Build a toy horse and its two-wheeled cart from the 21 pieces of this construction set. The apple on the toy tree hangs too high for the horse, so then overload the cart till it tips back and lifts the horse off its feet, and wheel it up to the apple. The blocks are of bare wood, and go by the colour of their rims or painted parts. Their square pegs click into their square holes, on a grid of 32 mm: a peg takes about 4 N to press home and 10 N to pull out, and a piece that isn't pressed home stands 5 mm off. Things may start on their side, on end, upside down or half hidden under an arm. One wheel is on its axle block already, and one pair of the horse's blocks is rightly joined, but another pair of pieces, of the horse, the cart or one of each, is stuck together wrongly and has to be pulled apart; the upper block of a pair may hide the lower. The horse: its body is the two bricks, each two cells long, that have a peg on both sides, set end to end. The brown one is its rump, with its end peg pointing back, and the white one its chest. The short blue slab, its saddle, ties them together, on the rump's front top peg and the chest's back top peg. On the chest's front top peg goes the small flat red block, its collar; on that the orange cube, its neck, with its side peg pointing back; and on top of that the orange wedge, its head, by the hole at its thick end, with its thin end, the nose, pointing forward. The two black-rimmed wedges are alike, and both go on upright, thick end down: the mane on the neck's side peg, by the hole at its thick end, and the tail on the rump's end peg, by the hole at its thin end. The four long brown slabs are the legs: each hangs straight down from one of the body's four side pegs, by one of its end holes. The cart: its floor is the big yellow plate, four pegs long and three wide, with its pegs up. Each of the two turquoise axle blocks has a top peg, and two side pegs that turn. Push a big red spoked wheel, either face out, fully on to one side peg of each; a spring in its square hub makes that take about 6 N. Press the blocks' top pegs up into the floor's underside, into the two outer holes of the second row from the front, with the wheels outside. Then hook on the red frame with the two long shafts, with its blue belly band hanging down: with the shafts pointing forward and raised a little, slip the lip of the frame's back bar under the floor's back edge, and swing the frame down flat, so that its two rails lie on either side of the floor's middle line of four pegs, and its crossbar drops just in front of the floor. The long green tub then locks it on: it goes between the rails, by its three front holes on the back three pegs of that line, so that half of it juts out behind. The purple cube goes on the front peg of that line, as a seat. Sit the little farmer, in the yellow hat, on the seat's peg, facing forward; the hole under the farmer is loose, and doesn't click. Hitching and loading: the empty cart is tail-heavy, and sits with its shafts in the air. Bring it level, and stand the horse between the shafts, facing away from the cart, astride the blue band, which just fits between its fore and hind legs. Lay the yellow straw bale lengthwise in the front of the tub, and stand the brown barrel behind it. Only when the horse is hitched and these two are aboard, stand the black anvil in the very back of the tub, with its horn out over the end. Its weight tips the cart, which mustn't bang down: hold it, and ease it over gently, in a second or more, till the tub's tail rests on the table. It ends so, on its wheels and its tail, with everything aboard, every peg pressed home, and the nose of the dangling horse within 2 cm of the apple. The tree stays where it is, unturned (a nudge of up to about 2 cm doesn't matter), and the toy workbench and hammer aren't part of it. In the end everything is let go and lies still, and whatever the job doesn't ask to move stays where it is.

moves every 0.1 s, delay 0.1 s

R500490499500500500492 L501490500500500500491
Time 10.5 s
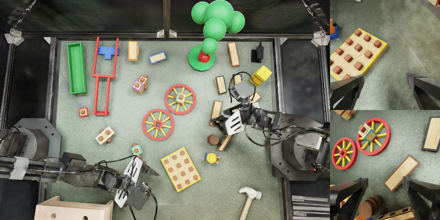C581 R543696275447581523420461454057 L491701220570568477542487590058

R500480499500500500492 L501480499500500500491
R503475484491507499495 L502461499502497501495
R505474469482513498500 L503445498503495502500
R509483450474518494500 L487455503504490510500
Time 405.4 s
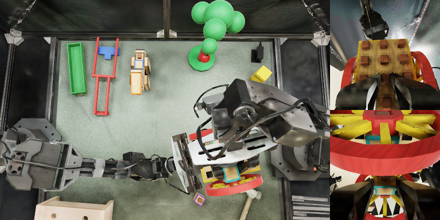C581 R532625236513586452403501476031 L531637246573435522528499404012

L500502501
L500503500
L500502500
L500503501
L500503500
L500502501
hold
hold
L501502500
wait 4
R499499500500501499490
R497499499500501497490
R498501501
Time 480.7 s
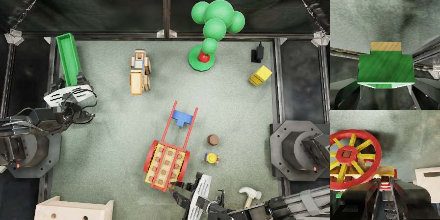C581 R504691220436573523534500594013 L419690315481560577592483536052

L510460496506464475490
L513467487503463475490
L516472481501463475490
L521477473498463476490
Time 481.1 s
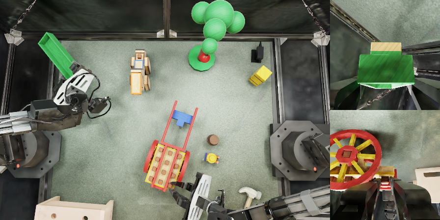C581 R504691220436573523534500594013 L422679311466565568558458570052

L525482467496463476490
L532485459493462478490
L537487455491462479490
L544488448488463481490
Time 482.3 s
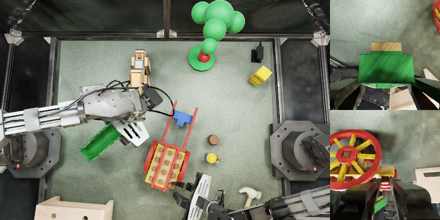C581 R504691220436573523534500594013 L468667256469592475429495571052

L559495441479476504490
L559501441478476507490
L558506442478477509490
L548515453481481509490
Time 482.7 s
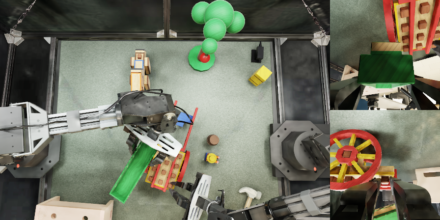C581 R504691220436573523534500594013 L487670237472578444411501545052

L539522463485485508490
L524523479492491503490
L512522490496496500490
L505510495
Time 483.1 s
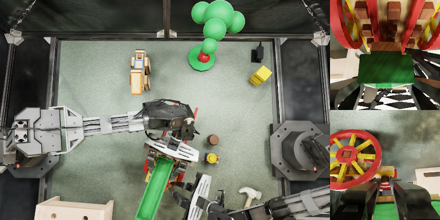C581 R504691220436573523534500594013 L497680228475569432405498532052

L501502497
L500496497
L501495497
L500496497
L500495497
L500495497
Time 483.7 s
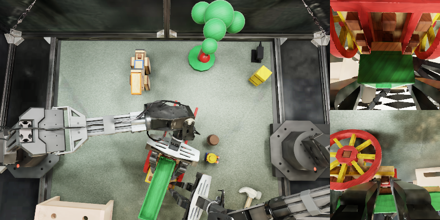C581 R504691220436573523534500594013 L497682228475568431405498532052

L500495498
L500496499
L501496499
L500496499
L500496500
L500497500
L500498500
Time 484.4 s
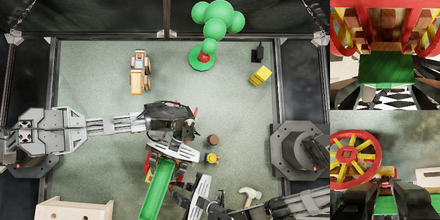C581 R504691220436573523534500594013 L497681228475568431405499532052

hold
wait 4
L501499499501499500490
L502497497501498500490
L501500498
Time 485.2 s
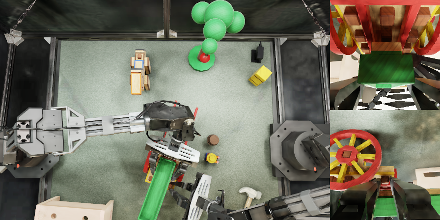C581 R504691220436573523534500594013 L498680227477568431405500532052

L500503499
L500505499
L500505500
L500504500
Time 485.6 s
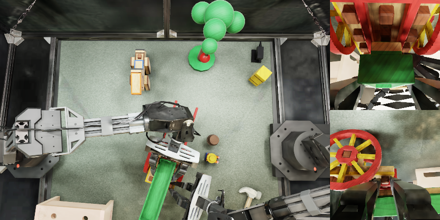C581 R504691220436573523534500594013 L498681227477569431405500531052

L500503500
hold
L500503500
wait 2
L500502500
L500502500
L500502500
hold
L500503500
L500505500
L500507501
L500508501
L499509500
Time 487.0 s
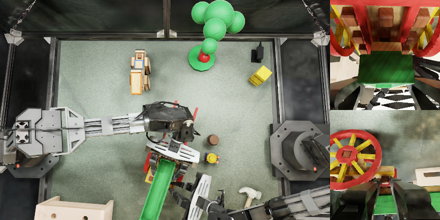C581 R504691220436573523534500594013 L498682227478569431405500531052

L499509500
L499508500
L499509501
L499511501
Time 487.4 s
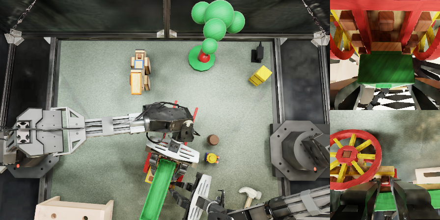C581 R504691220436573523533500594013 L498683227478569431405500531052

L500513502
L499515504502500502490
L500518505503500502490
L500500500500500500490
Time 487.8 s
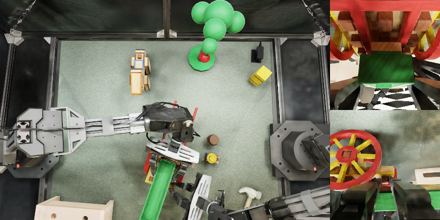C581 R504691220436573523533500594013 L498683226477568430405500531052

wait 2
L500502501
L500498501
L500494500
L500491501
L500490500
L501490500
L502492500
L503491500
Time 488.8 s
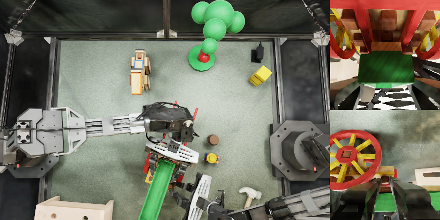C581 R504691220436573523533500594013 L497682226476567430405499531052

L503492501
L502493501
L501494500
L501496500
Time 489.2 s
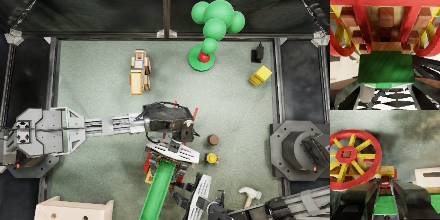C581 R504691220436573523533500594013 L498681227477568430405500531052

L501498500
hold
hold
hold
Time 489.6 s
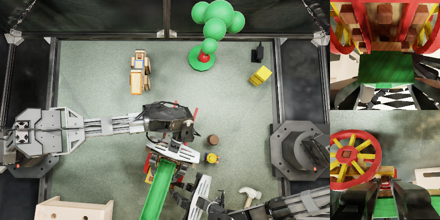C581 R504691220436573523533500594013 L498680227478568430405500531052

L499500501501500501490
L498498501
L499500502
L500503502
L500506501
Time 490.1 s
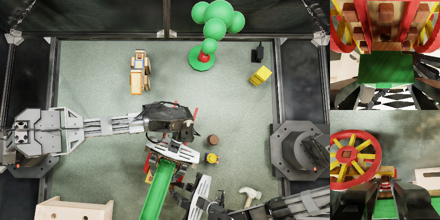C581 R504691220436573523533500594013 L498680227477568431405500531052

L500506501
L499507501
L499505501
L498506501
L498506501
L498506501
L498505501
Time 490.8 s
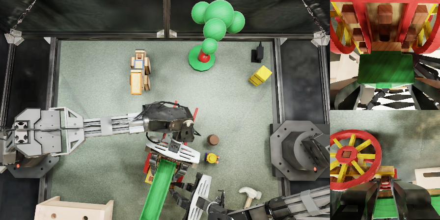C581 R504691220436573523533500594013 L498680227478569431405500531052

L498504501
L499504501
L500503501
L500502501
L500503500
L500503500
L499502499
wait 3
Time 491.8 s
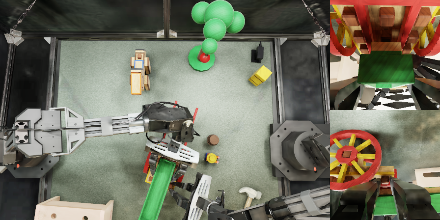C581 R504691220436573523533500594013 L497681227477569431405500531052

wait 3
L501497501499500501490
L501494502498500502490
L502493502
L503496503
L504499503
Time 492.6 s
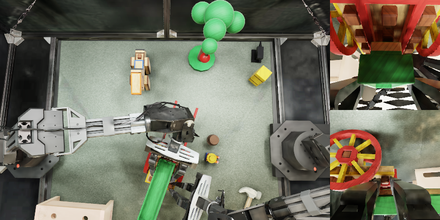C581 R504691220436573523533500594013 L497681226475567430405498532052

L504500503
L504501503
L504500503
L503498503
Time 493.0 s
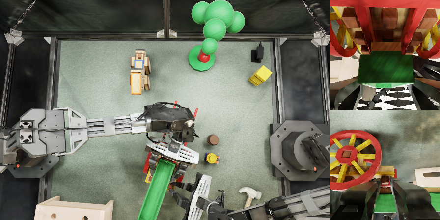C581 R504691220436573523533500594013 L497682226474567430405497532052

L503497503
L503497503
L503498503
L502498502
hold
